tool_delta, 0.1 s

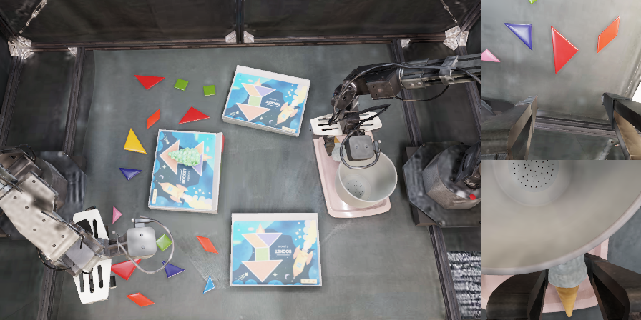R 233 881 372, 3 96 -29, -99 0 -11, 28. L -254 784 100, -2 100 0, 23 1 -97, 62. Camera 918, 0 93 37, 100 0 0

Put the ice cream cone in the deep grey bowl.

R505498512502502499490 L500500500
